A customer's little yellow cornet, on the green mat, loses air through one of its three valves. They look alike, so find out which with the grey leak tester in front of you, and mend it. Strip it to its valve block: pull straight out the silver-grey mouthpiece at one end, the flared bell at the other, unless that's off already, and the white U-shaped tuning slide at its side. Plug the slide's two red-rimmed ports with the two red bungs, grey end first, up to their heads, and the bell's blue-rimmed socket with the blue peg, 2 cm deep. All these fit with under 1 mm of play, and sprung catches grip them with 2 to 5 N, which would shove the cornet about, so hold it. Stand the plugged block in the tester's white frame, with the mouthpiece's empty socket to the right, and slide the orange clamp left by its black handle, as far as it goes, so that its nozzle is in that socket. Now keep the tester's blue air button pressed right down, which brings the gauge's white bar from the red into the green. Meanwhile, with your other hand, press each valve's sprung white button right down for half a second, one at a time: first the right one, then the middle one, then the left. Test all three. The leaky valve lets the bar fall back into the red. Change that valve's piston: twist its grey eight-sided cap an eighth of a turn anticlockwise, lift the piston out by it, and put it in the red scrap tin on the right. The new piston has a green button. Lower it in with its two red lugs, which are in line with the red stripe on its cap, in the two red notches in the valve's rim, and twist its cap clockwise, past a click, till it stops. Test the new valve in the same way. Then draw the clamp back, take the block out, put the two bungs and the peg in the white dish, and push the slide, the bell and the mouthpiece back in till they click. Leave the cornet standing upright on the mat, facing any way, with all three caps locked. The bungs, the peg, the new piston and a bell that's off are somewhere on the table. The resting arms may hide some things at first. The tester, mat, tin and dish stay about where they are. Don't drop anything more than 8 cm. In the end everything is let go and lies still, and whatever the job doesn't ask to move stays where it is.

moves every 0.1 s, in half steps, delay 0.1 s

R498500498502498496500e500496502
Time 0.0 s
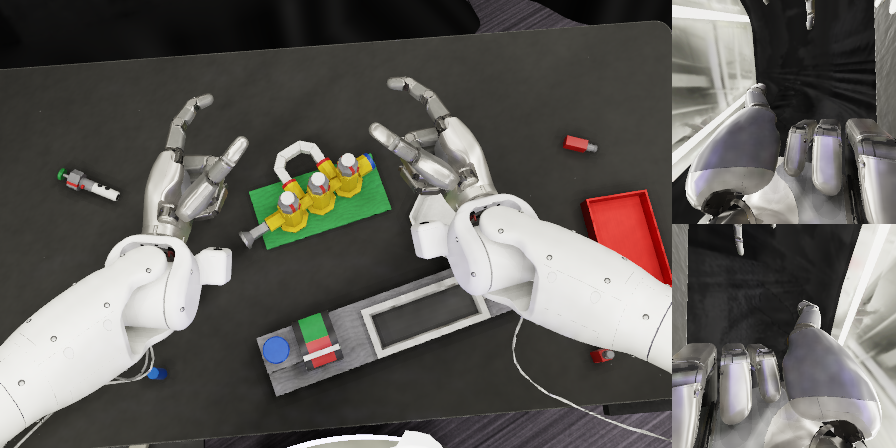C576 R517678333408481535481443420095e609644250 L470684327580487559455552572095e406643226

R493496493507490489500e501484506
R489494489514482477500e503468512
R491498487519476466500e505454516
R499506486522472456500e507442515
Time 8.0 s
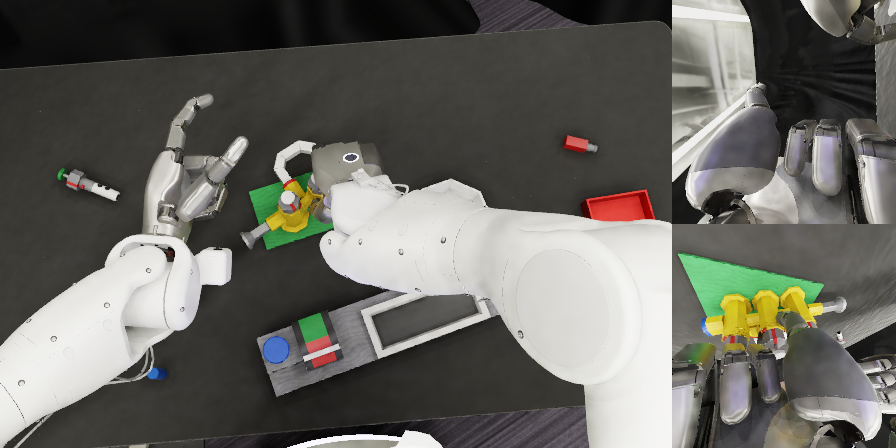C576 R498718322482598503483500401030e553610268 L470684327580487559455552572095e406643226

R500500500500500500474
R500500500500500500474
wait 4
R500496500
R500490500
R500492500500486500490
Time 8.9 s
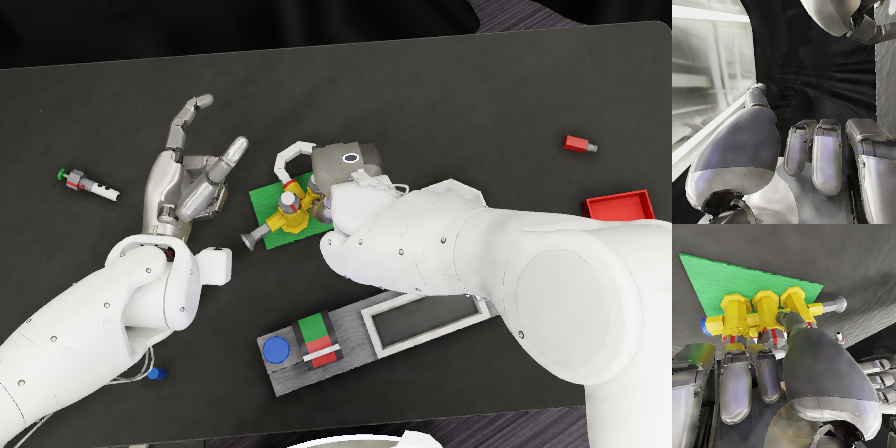C576 R498717322482598503483499401030e554610268 L470684327580487559455552572095e406643226

R500498502500472500490
R500500502500468500490
R500498502500468502490
R500498502500468502490e530512505
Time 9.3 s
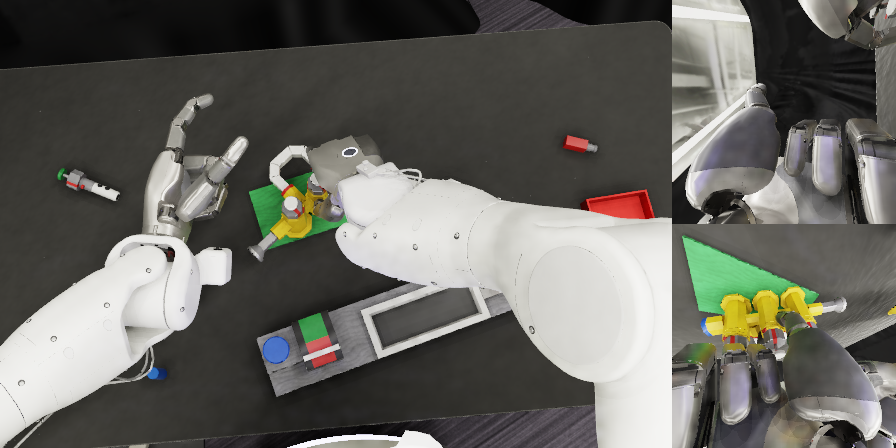C576 R497717321481598498507499400030e557610269 L470684327580487559455552572095e406643226

R500498504502468500490e532516505
R500500502500468500490
R500500502500468502490
R500500502500468502490
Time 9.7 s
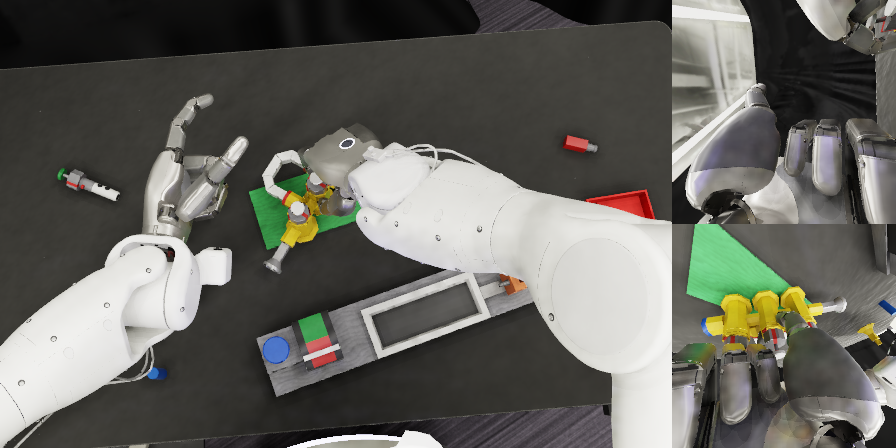C576 R497717322482598493532499405030e561612269 L470684327580487559455552572095e406643226

R500500500500468500490
R500500500500468500490e514520503
R498500502500466500490e516526503
R500500502500468502490
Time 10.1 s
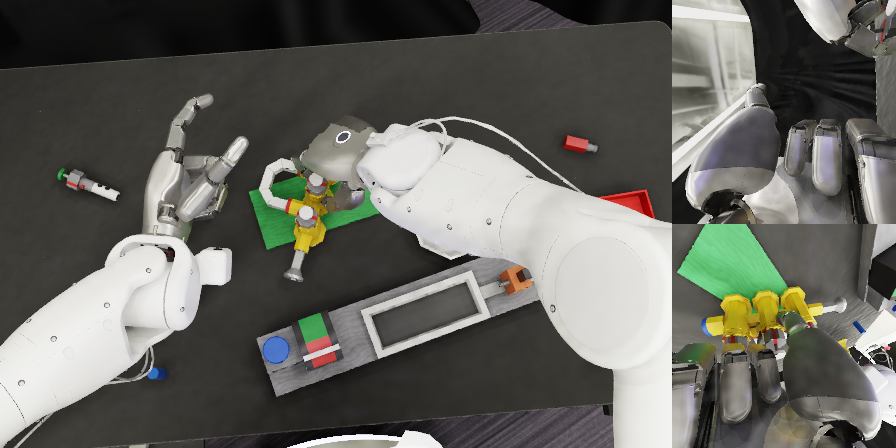C576 R497717322485598489556499417030e562616270 L470684327580487559455552572095e406643226

R498498500500468502490
R498500500500468500490
R498500500500468500490
R500500500500482500490
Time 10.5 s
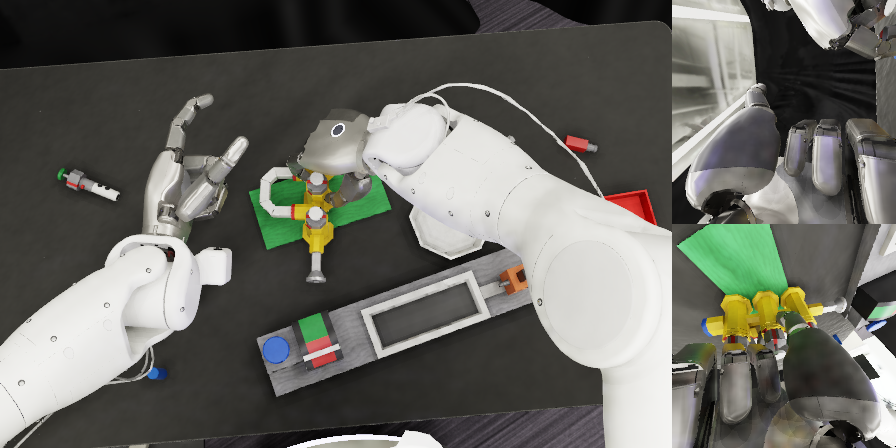C576 R497717322488598485574499433030e561620270 L470684327580487559455552572095e406643226

Re508510501
Re510506501
hold
hold
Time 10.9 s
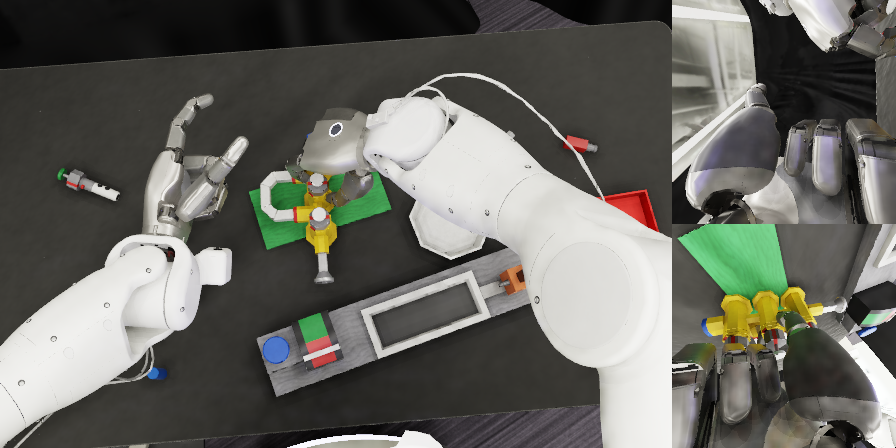C576 R498717322488598485576499434030e562622270 L470684327580487559455552572095e406643226

hold
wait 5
R500502500
R500504500
R500506500
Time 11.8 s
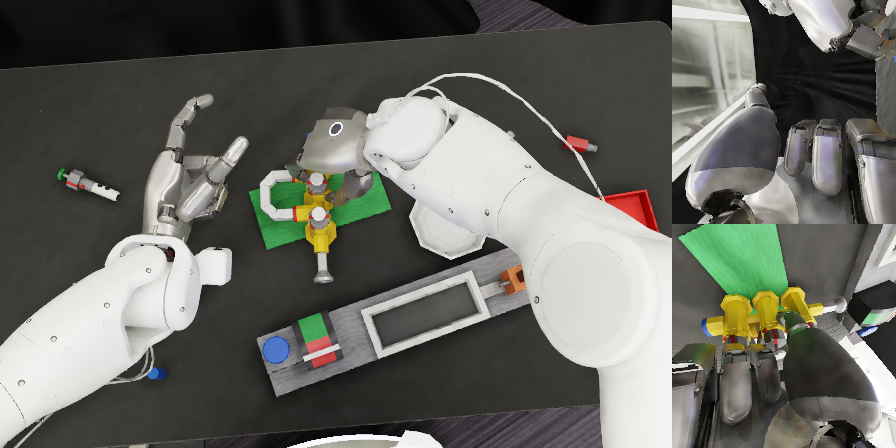C576 R497717322488598485575499434030e562623270 L470684327580487559455552572095e406643226

R500506500
R498504498e514514499
R498504498e516516499
R502506500
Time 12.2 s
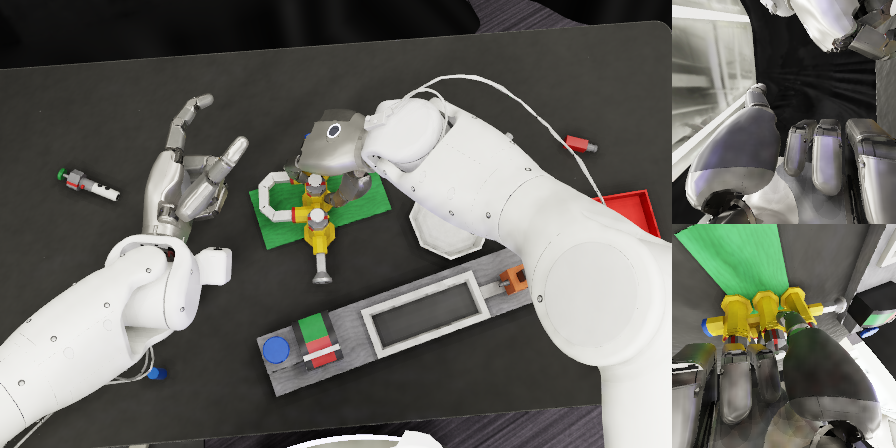C576 R497718322488598485576500435030e563625270 L470684327580487559455552572095e406643226

R502506500
R500500500
hold
hold
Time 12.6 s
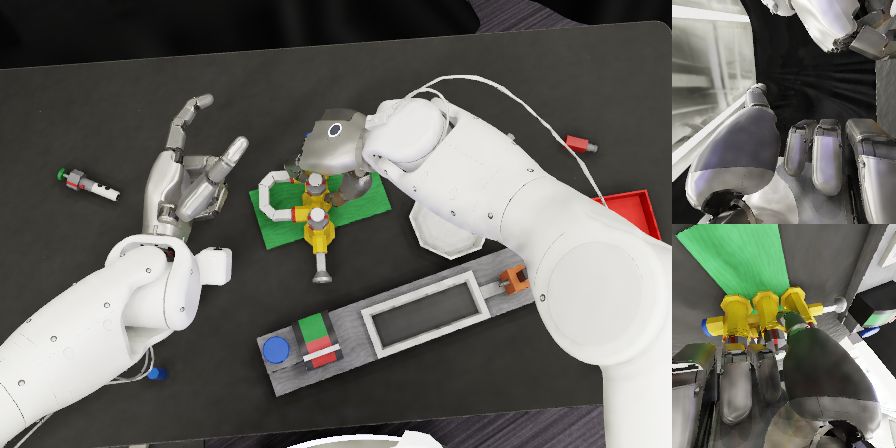C576 R497718322487598485575500434030e563625270 L470684327580487559455552572095e406643226

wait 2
R500502500500500500518
R500502500500500500518
R500500500500500500515
hold
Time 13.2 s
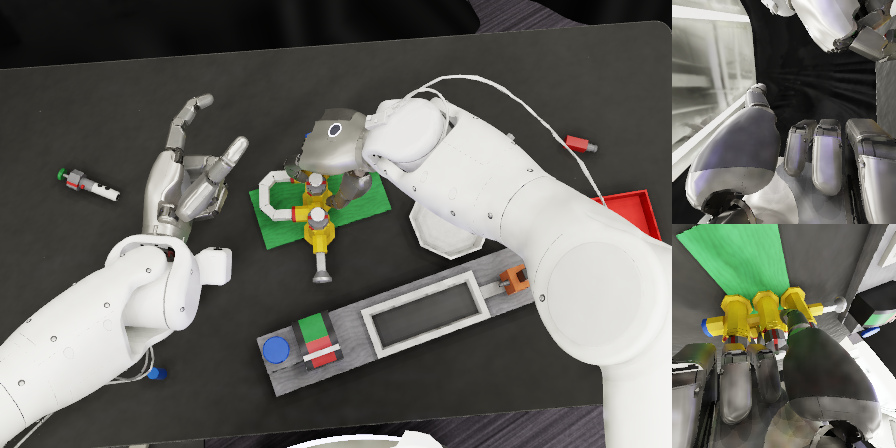C576 R497718322488598485575500434041e564625270 L470684327580487559455552572095e406643226

hold
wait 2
R500470500
R500438500
R502428504
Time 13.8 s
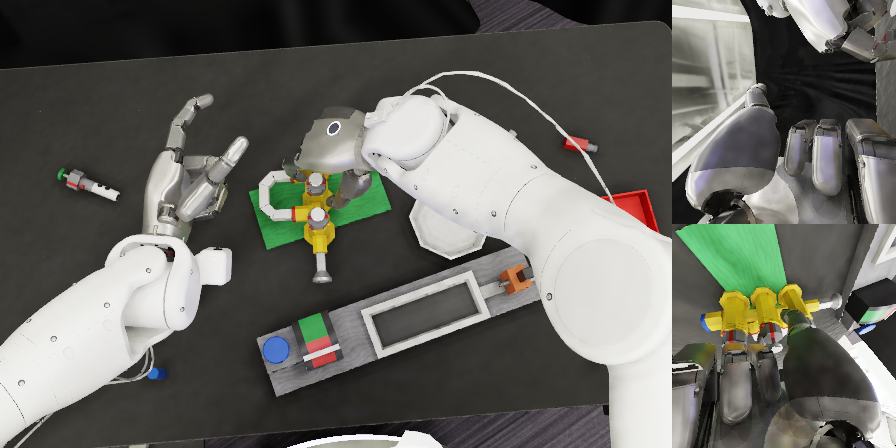C576 R497711322488598485576500435041e565621270 L470684327580487559455552572095e406643226

R502430502
R500460502
R500490502
hold
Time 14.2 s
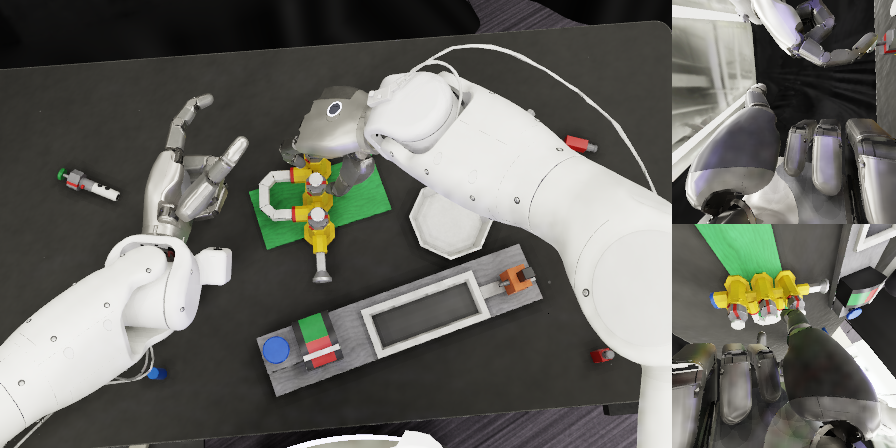C576 R497702322488598485576500434041e568612269 L470684327580487559455552572095e406643226

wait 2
R500470500
R500440500
R500460502
R500492500
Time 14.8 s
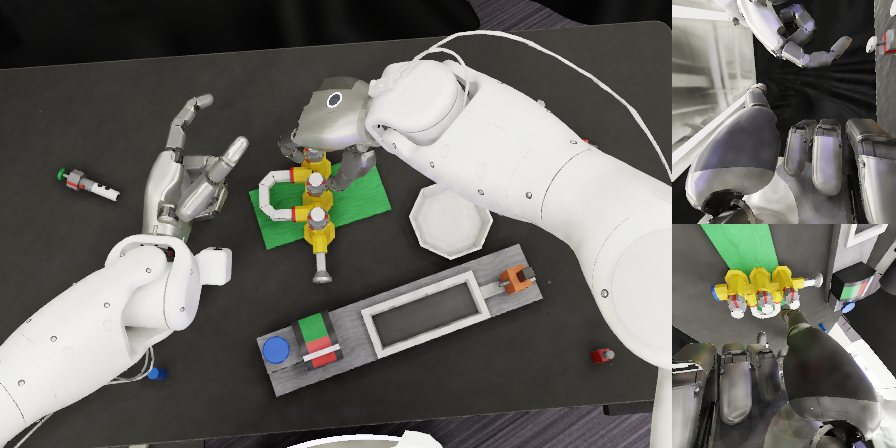C576 R497695322487598485575500434041e569608269 L470684327580487559455552572095e406643226

hold
hold
R506504499e506498499
R521512490502504498500e518490498
R538518475504510496500e533478493
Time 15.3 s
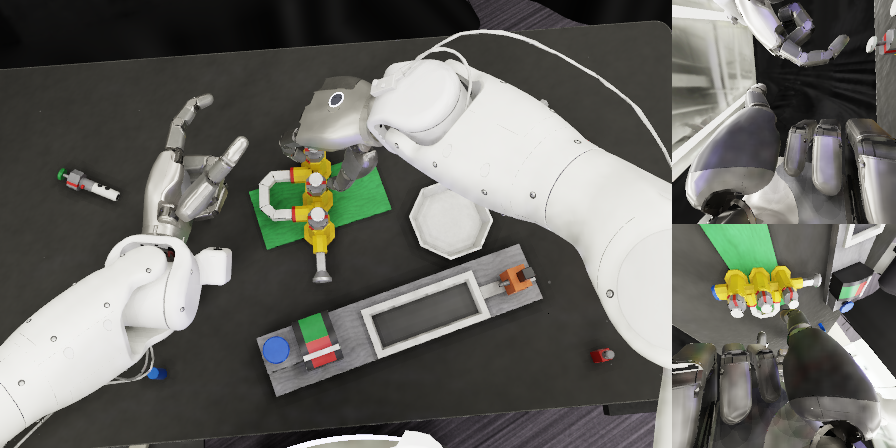C576 R499696321488598486575500433041e572607268 L470684327580487559455552572095e406643226

R551522462502514496500e545472490
R559522451502516498500e551472486
R557520441502518500500e554470483
R552514436500518502500e552472480
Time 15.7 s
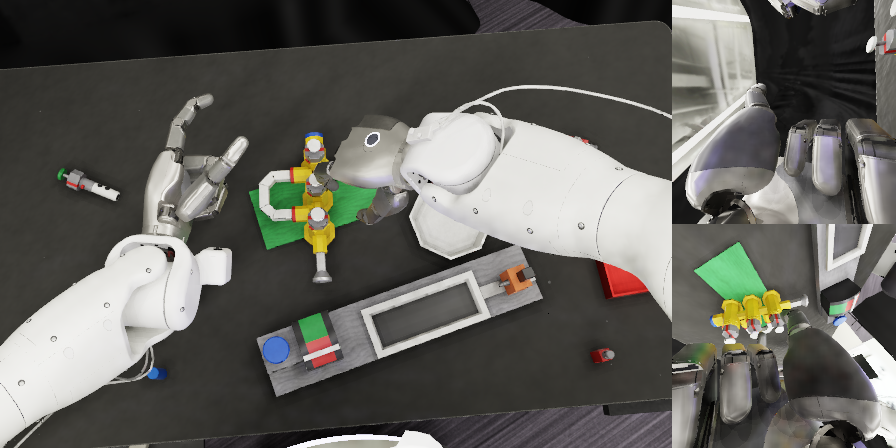C576 R511701309488599489566499425041e581601266 L470684327580487559455552572095e406643226

R542506437498516502500e546478480
R531502448498514502500e536482483
R517500469500508502500e521490490
R505498490e508496497
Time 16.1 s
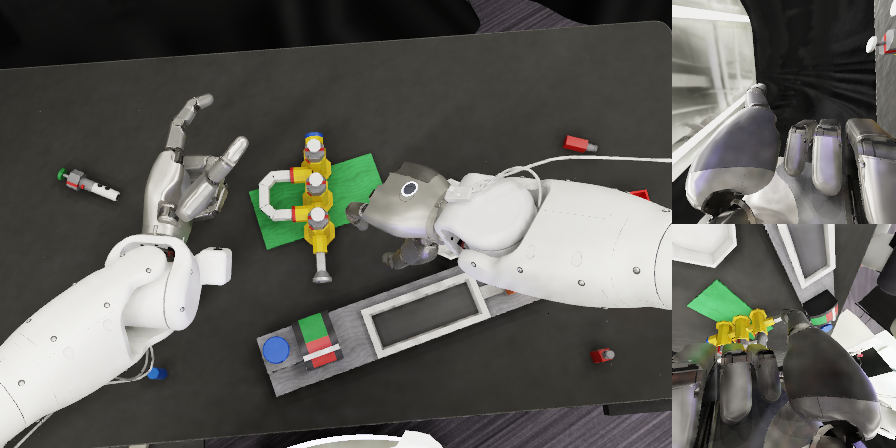C576 R518703298486598489558499419042e589597262 L470684327580487559455552572095e406643226

hold
hold
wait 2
L508496501504504504500e502496504
L530486501511518515500e504482518
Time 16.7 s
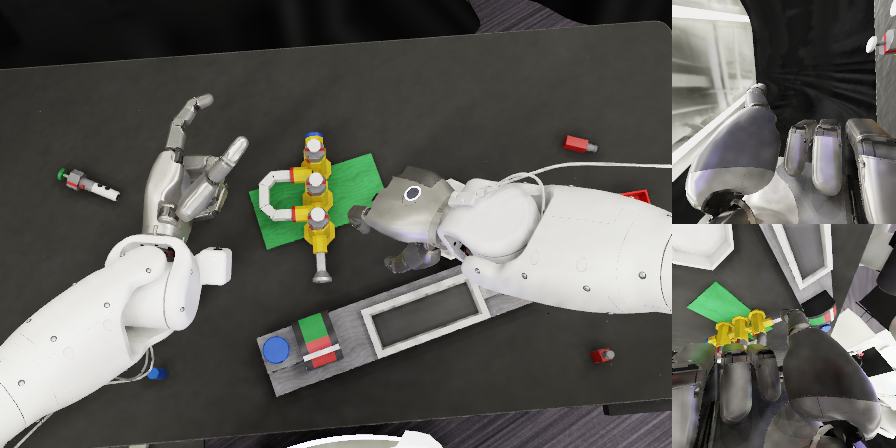C576 R518702298486598489558499419042e590597262 L470684327580487559455551573095e406642227

L554476499519534530500e509466533
L565474496524544544500e512450541
L561482491525550554500e516438544
L543494488527552561500e518430542
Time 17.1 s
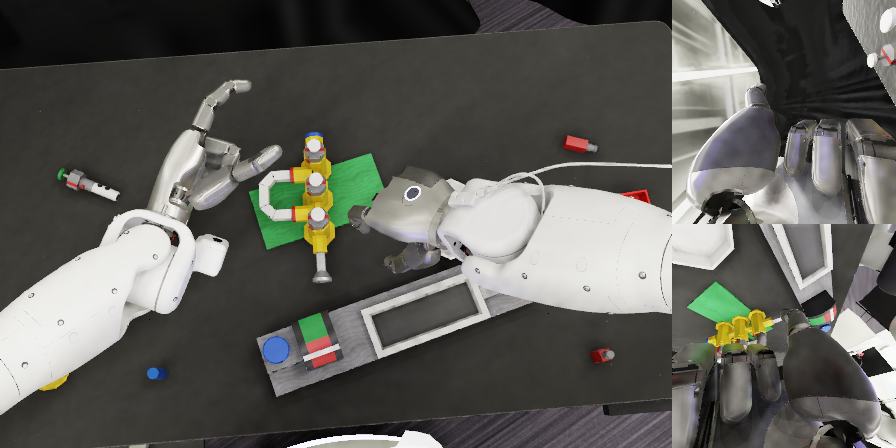C576 R518702298486598489558499419042e590597262 L482679326596509528470524592095e409632235

L519506490522548564500e519428536
L497510494519540560500e518432528
L484510501514528547500e514446519
L486504501508516529500e509468509
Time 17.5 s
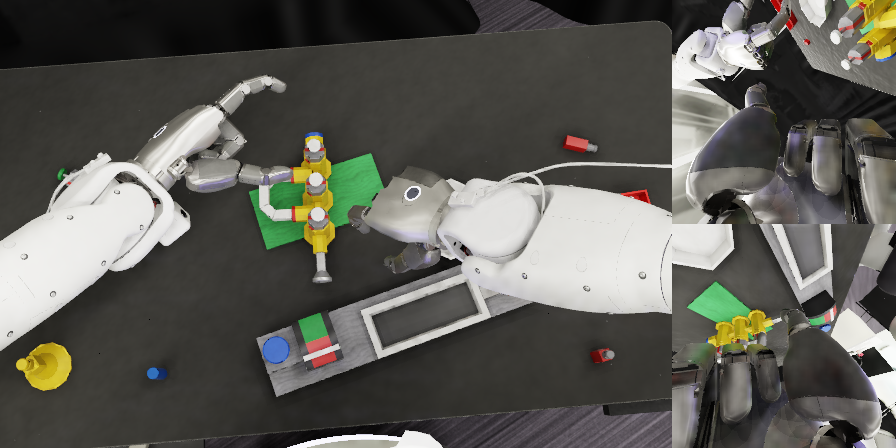C576 R518702298486598489558499419042e590597262 L482681326587548503495502600095e412620241

L494500499503506512500e502488502
hold
hold
hold
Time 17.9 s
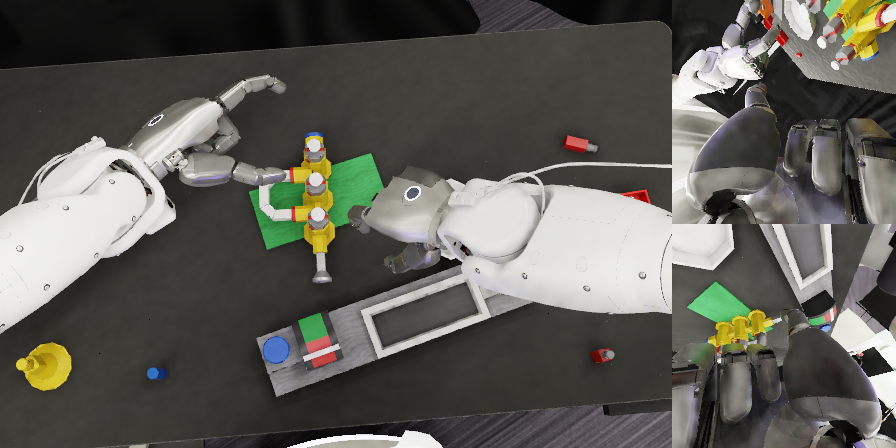C576 R518702298486598489558499419042e590597262 L481681326585553502497501600095e414616243

hold
L508508499501504506500e507500507
L529530491506520521500e530494523
L552554480512538541500e557488541
L560566477519552556500e578480549
L550570482522558564500e594476548
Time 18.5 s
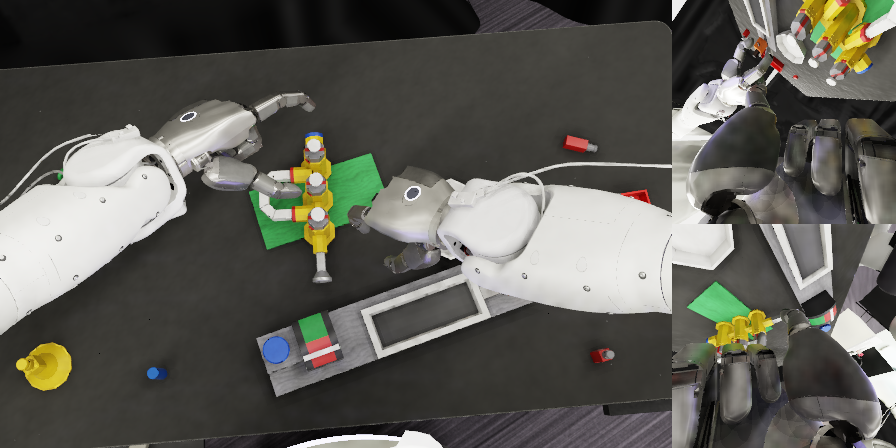C576 R518702298486598489558499419042e590597262 L490691323564576488524495597095e424614248

L535560491526558569500e599474541
L518544502527554563500e592476530
L507526511522542550500e575482519
L503512508513526531500e545488510
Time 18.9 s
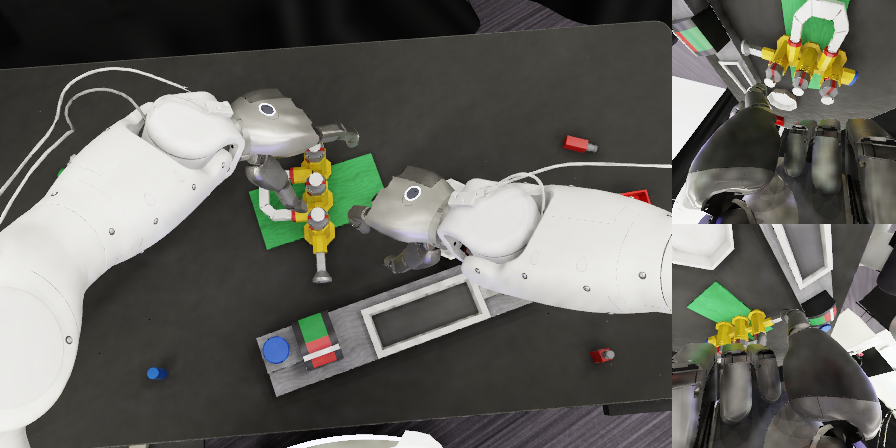C576 R518702298486598489558499419042e590597262 L495700324517598489562499579095e441610256

L502504502505510510500e518496504
hold
hold
hold
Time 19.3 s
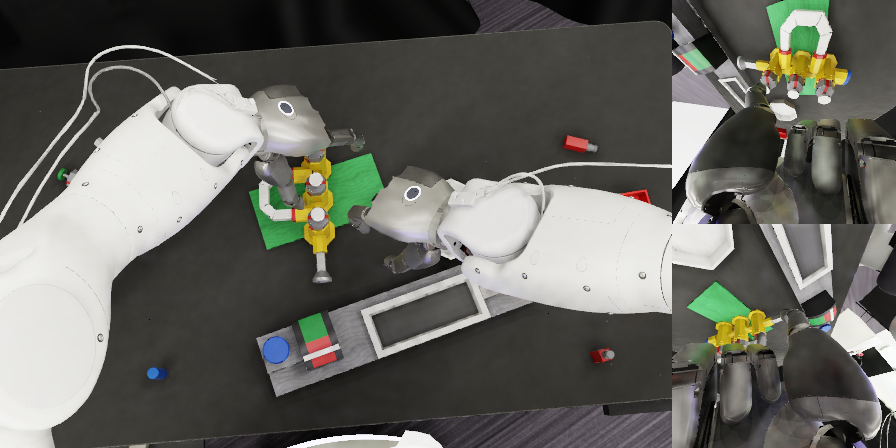C576 R518702298486598489558499419042e590597262 L495701324512599490565500576095e445608256

hold
L502498500500500500460
L500498500500500500460
L500500500500500500478
L500500500500500500492
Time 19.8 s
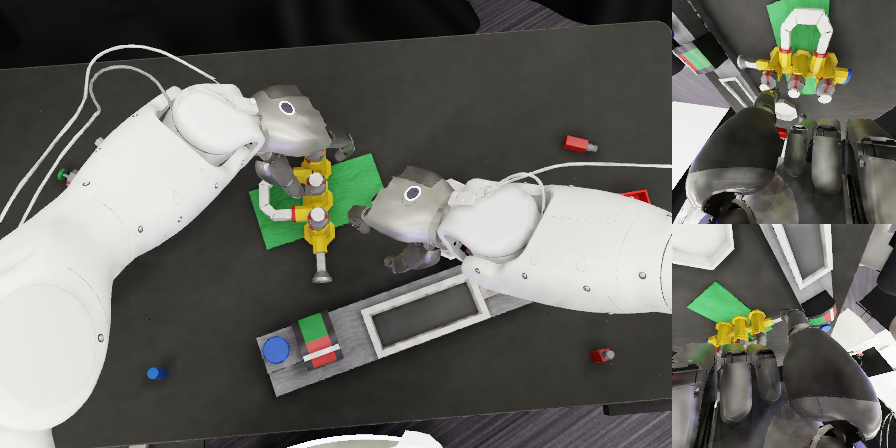C576 R518702298486598489558499419042e590597262 L495700324512599490565500576049e445608256

hold
hold
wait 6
L498520498e502516502
L493558493e502544502
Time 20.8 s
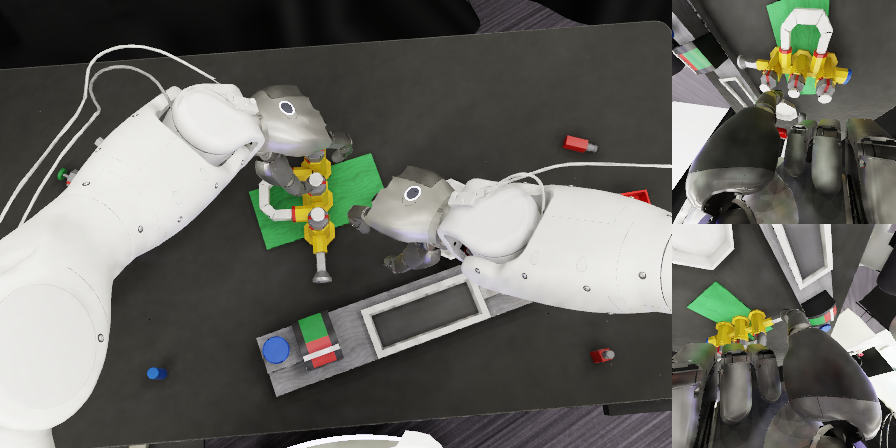C576 R518702298486598489558499419042e590597262 L495702324512599490565500576045e445610256

L491566489500502502500e504550502
L497532494e502526500
L500506500
hold
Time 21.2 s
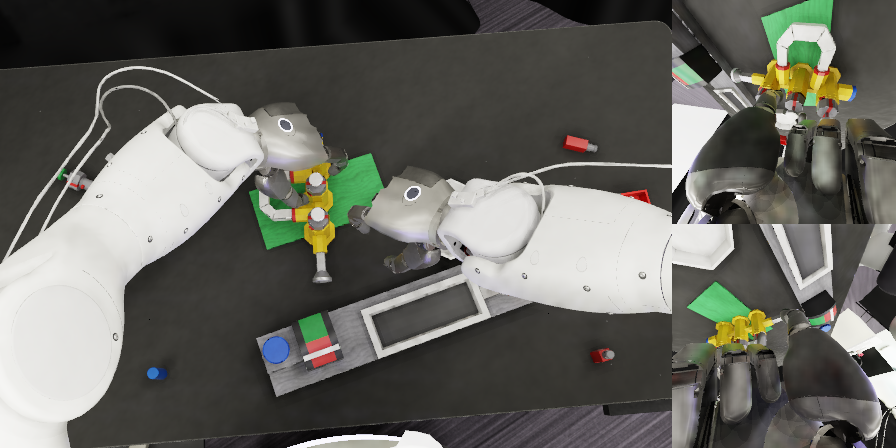C576 R518702298486598489558499419042e590597262 L494710323511599490566500575045e445616257

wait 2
L500504500
L500506500
L500508500
L502508500
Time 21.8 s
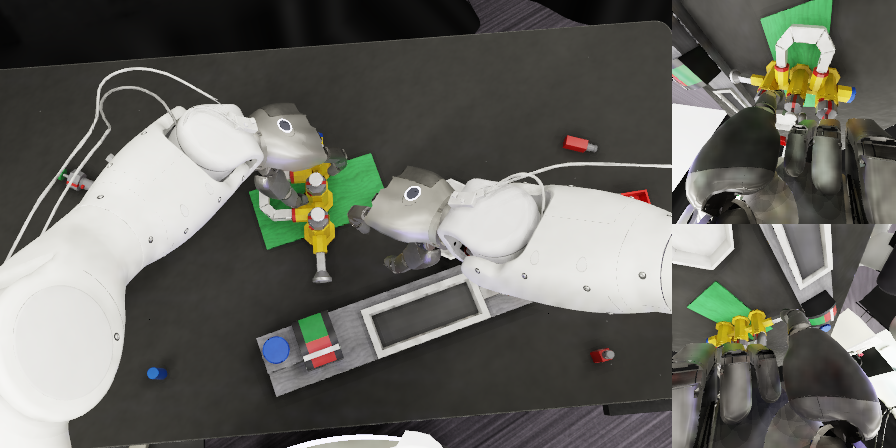C576 R518702298486598489558499419042e590597262 L494711323511599490565500576045e445617257

L502508498e490516497
L500508498e488518497
L498508500
L500506500
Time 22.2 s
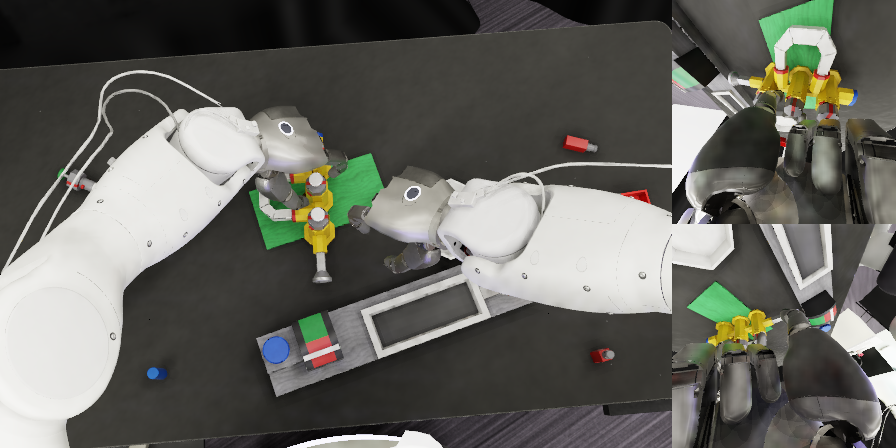C576 R518702298486598489558499419042e590597262 L494713323511599490566500575045e444619256

L500508500
L502508500
L502508500
L500508500e492516497
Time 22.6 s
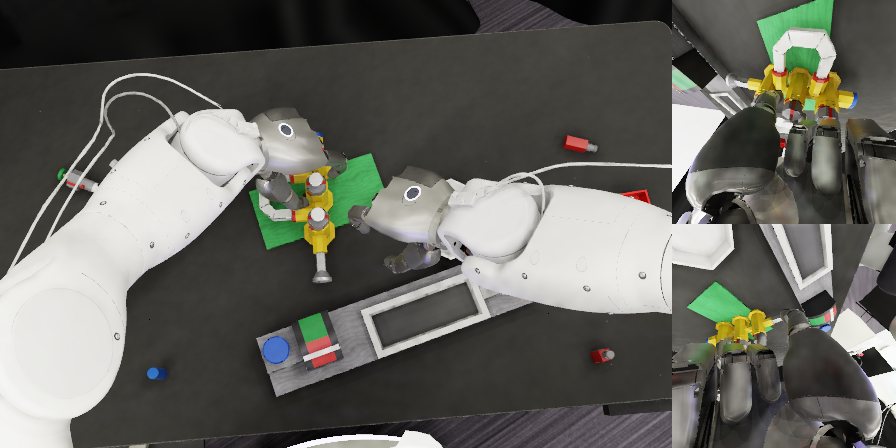C576 R518702298486598489558499419042e590597262 L494714323511599490565500576045e444621256

L500508498e492518497
L498508500
L500508500
L502508500
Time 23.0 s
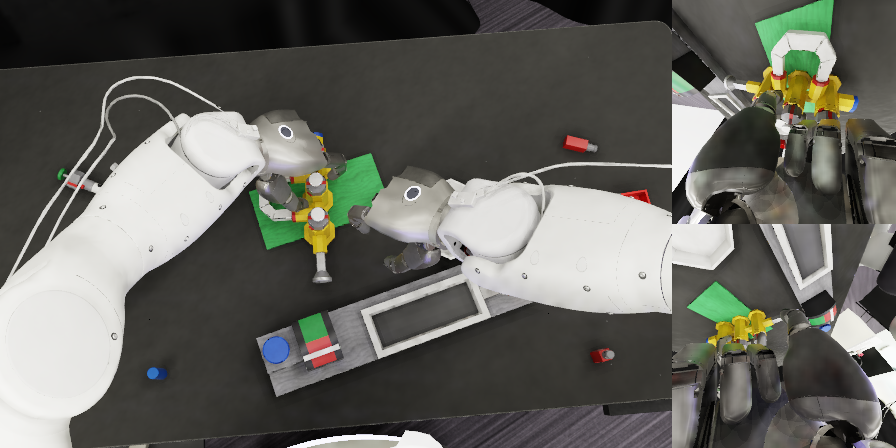C576 R518702298486598489558499419042e590597262 L494716323511599490565500576045e444623256

L502504500
hold
hold
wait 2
L500500500500500498460
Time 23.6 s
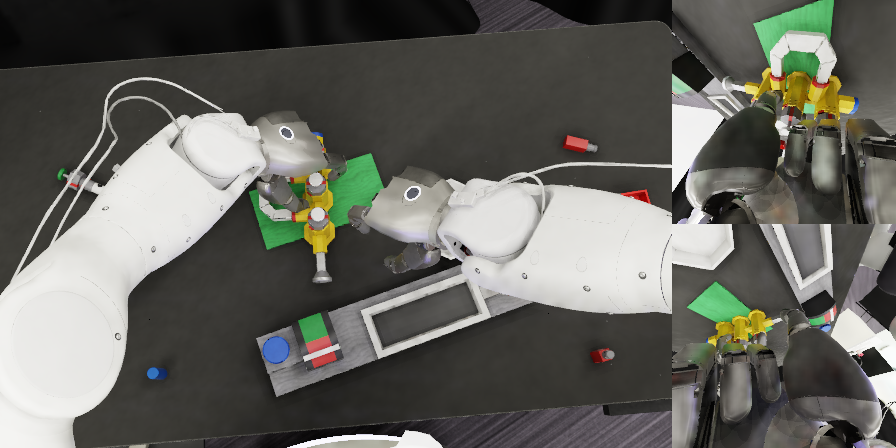C576 R518702298486598489558499419042e590597262 L494717323511599490565500576045e444624256

L500500500500500500460
L500500500500500500475
L500500500500500500475
L500500500500500500475
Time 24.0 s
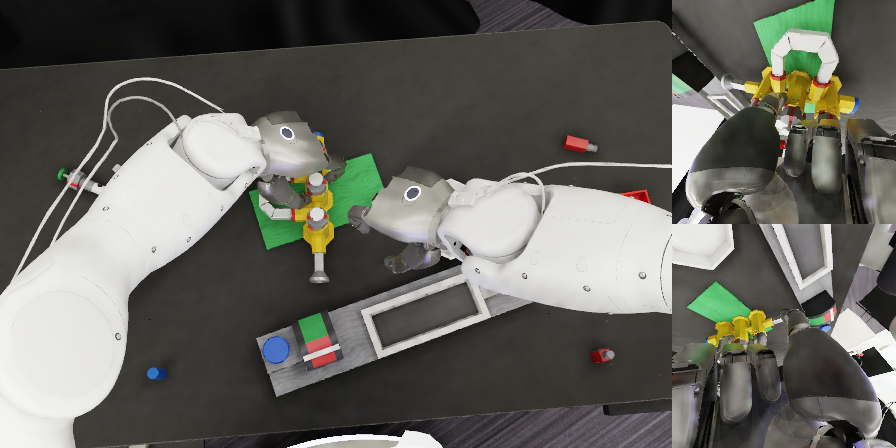C576 R518702298486598489558499419042e590596262 L494717323511599490566500575029e444624256

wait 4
R502502482e506498497
R505504442e515490491
R508500414e519482486
R506496430e515486487
R502498474e507494495
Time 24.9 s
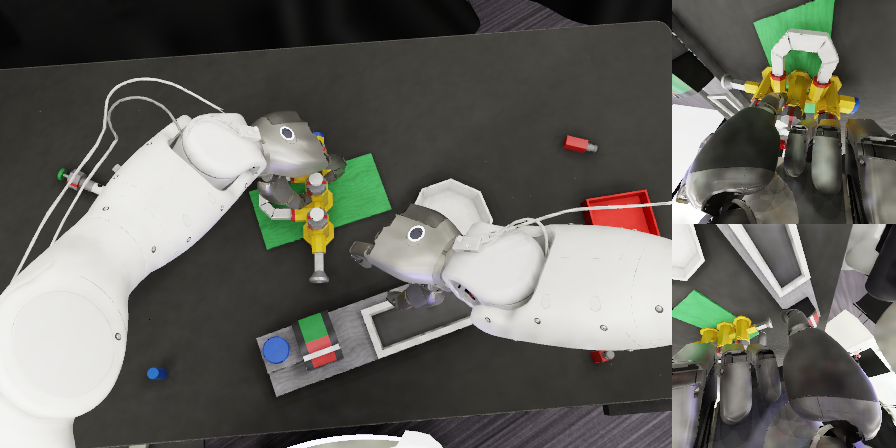C576 R519702284486598489558499419042e592595260 L494717323511599490566500575029e444624256

hold
hold
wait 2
L500494500
L500490500
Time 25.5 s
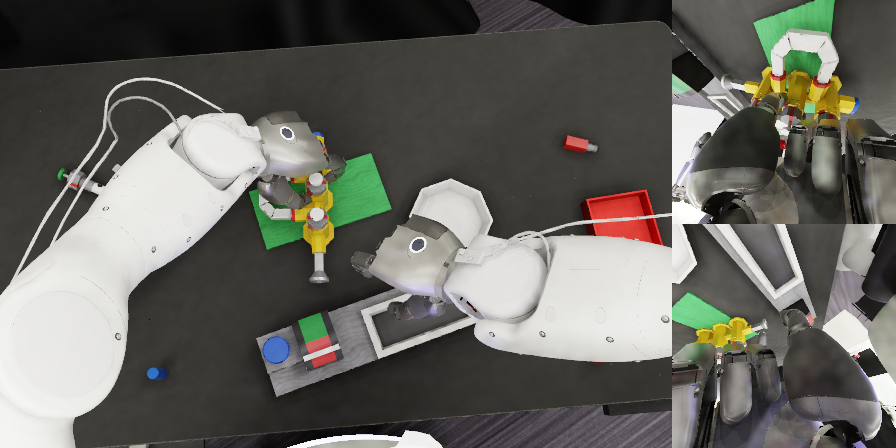C576 R519702284486598489558499419042e593594260 L494716322511599490566500575029e443623256

L500492502500486500490
L502498502500470500490
L502498504500466498490
L502496504500466498490
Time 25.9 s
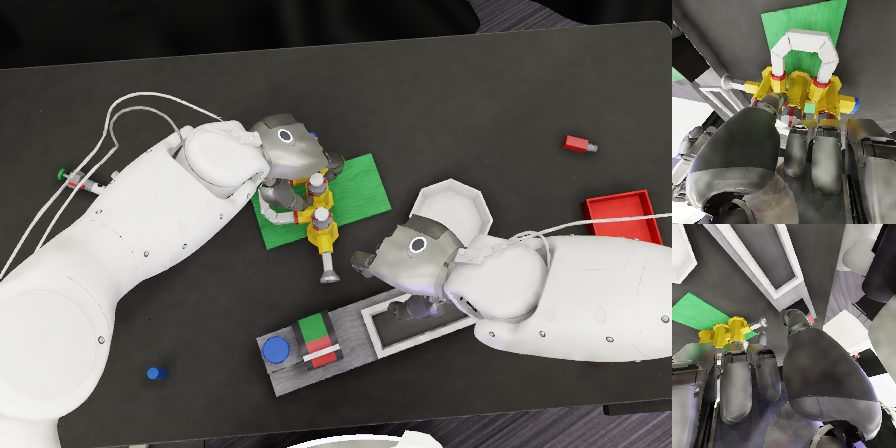C576 R519702284486598489558499419042e593594260 L494716322513599492551500586029e441620256

L502496504502466500490
L502498502502468500490
L502498502500468500490
L502498502500466500490
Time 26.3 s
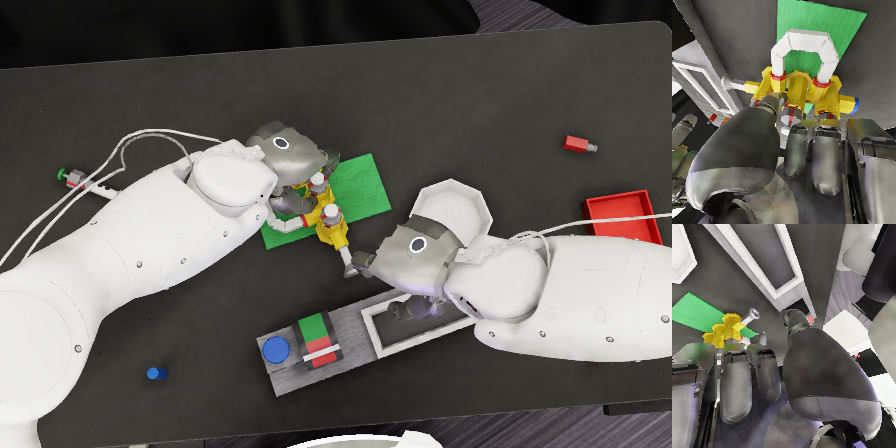C576 R519702284486598489558499419042e593594260 L494716322514599496528500596029e438618255

L504498502502466500490
L504496504502466498490
L504496502500466498490
L502498502500468500490
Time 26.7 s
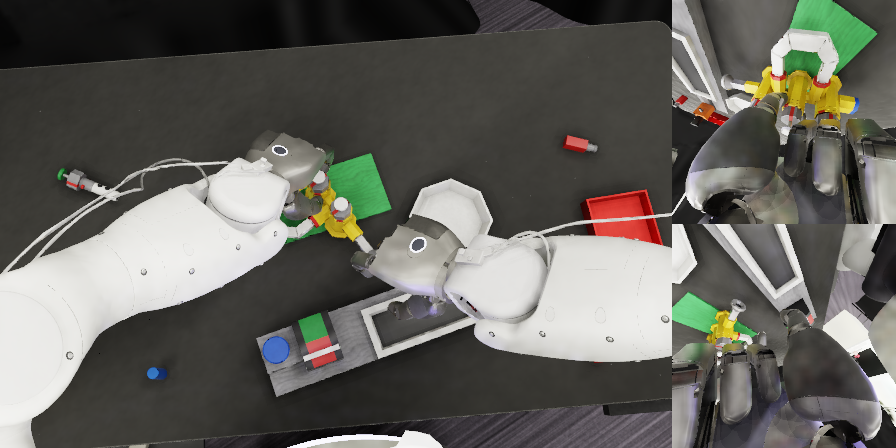C576 R519702284486598489558499419042e593594260 L494716322515599500501500600029e438618255

L504500502502468500490
L504500500502466500490
L504498500500482500490
hold
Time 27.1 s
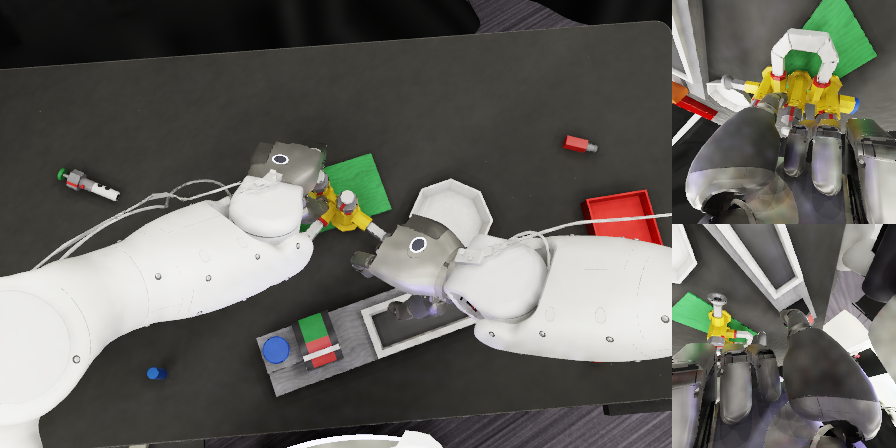C576 R519702284486598489558499419042e593594260 L495716322514599504481499598029e439619255

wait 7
L500502500
L500504500
L500506498
L500506500e516488505
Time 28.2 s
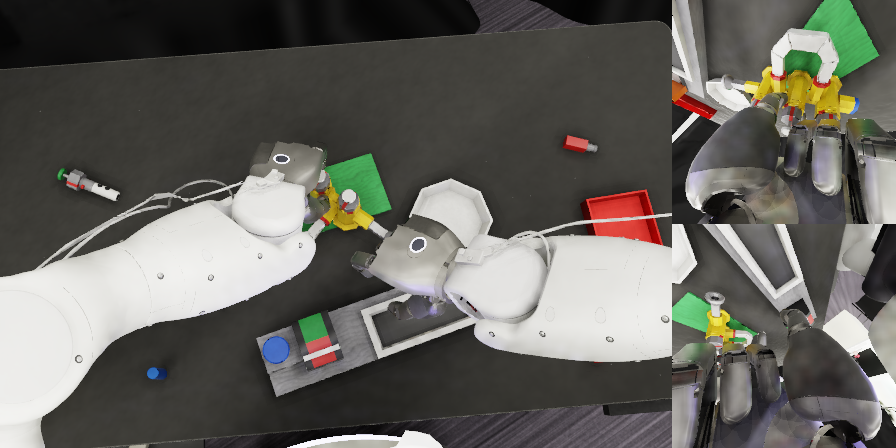C576 R519702284486598489558499419042e593594260 L495716322515599504481499598029e440618255

L498506500e520486506
L500504500
L500504500
L500500500
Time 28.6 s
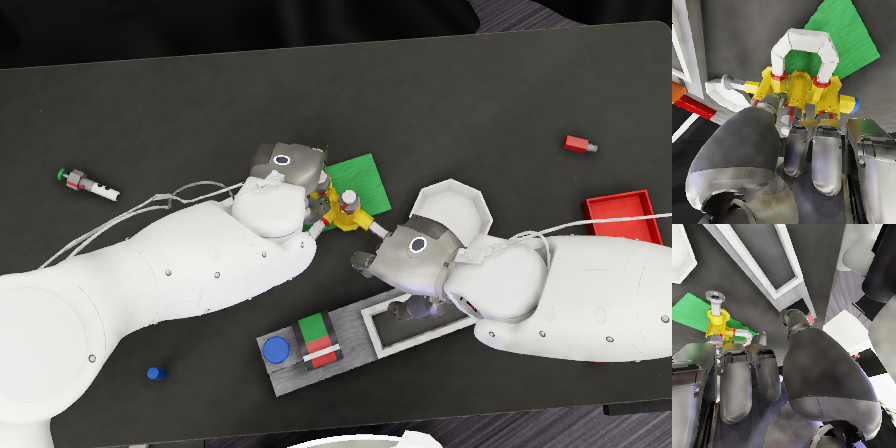C576 R519702284486598489558499419042e593594260 L495717322515599504481499598029e442617256

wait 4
L500500500500500500519
L500500500500500500519
L500500500500500500515
hold
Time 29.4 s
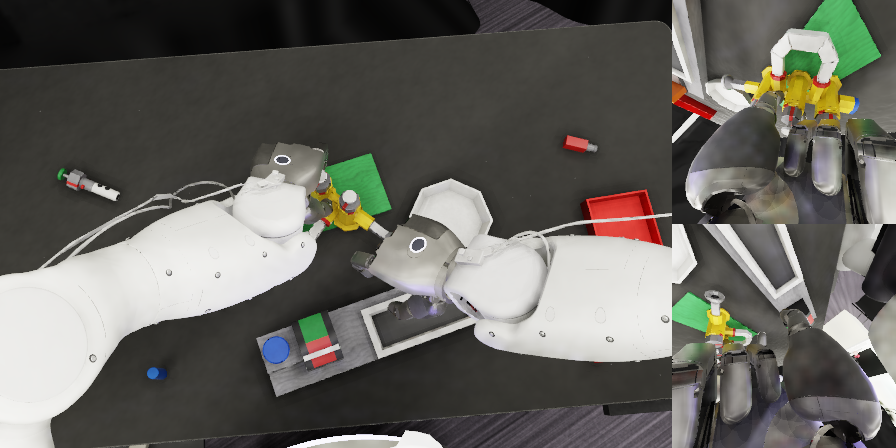C576 R519702284486598489558499419042e593594260 L495717322515599504481499598041e442617256

hold
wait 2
L500470500
L500438500
L498428504
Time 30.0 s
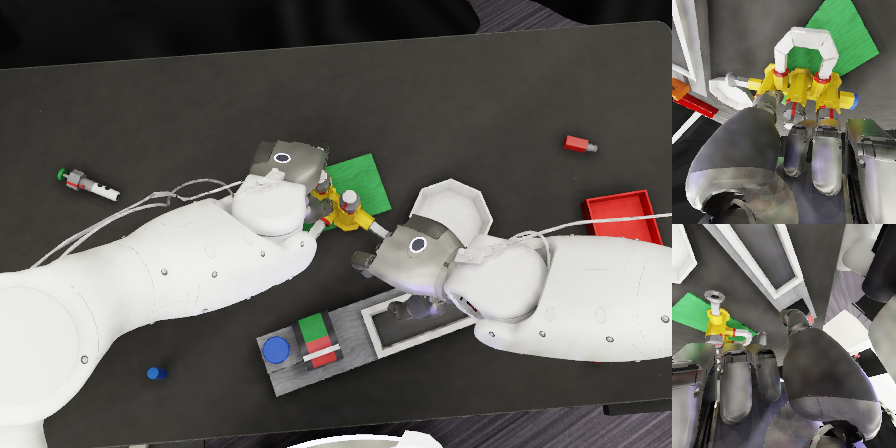C576 R519702284486598489558499419042e593594260 L495710322515599504481499598041e441612256

L498430502e505432494
L500460502500500500482e512452497
L504490502502500500482
L500502498500500500495
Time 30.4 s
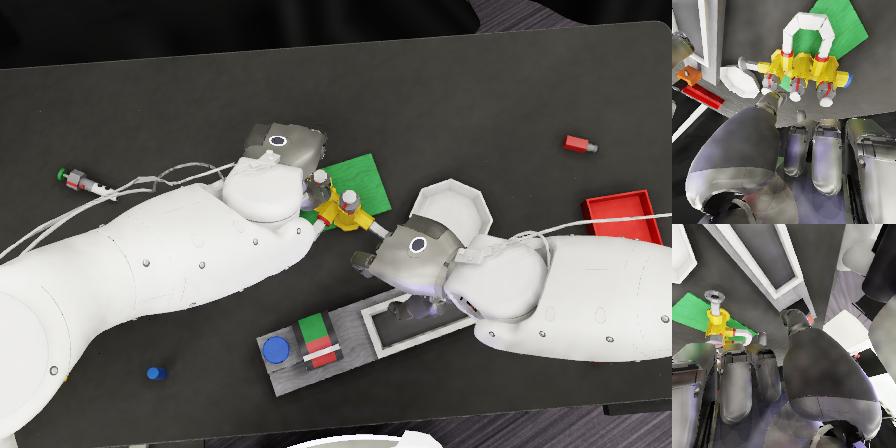C576 R519702284486598489558499419042e593594260 L495701322515599505481498598025e441604255

hold
hold
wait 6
L500470500
L500440500
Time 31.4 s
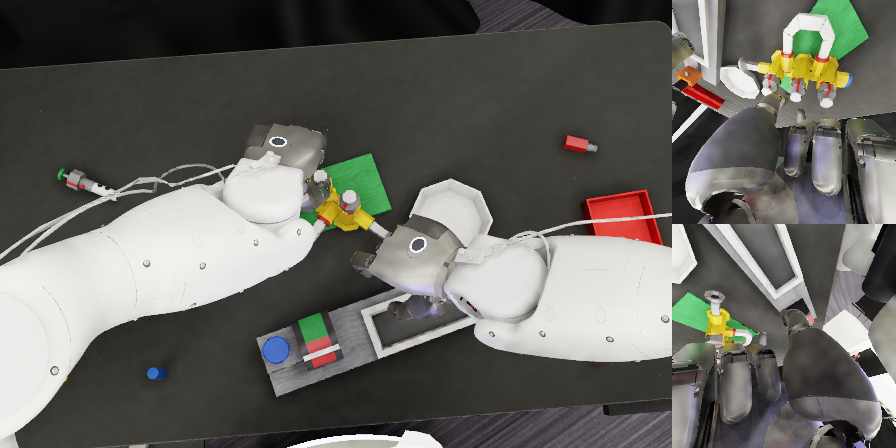C576 R519702284486598489558499419042e593594260 L495699322514599504481499598025e440602254

L500458504
L500490502e512482499
Le514488501
hold
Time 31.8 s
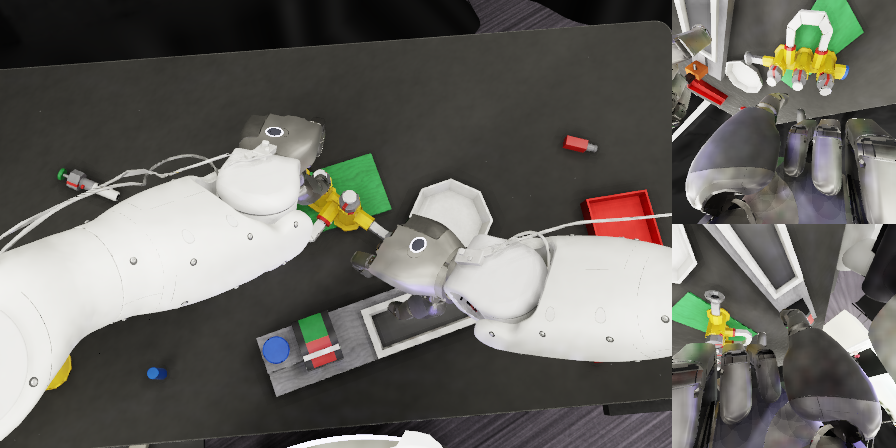C576 R519702284486598489558499419042e593594260 L495694322515599504481499598025e440597253

hold
hold
L467510505500494500500e494500497
L398534515498482500500e476500494
L348546519496474498500e467500489
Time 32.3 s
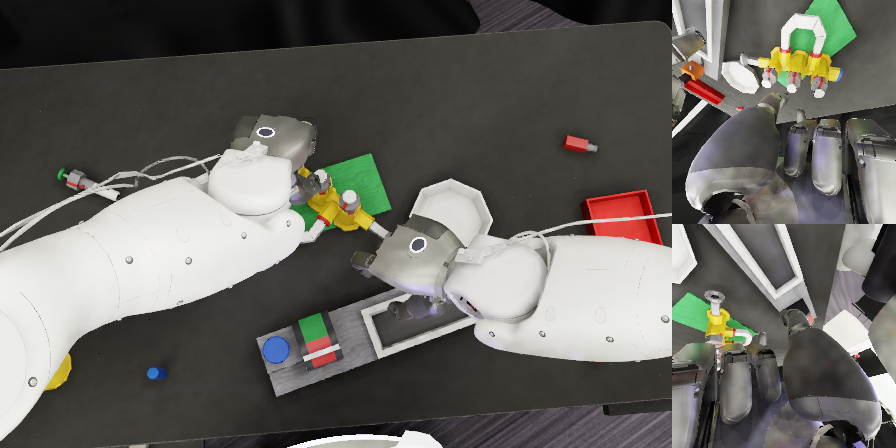C576 R519702284486598489558499419042e593594260 L485697323514599504475500597025e439597253

L375532511498478498500e473500492
L449510506500492500500e488498495
L494500501
hold
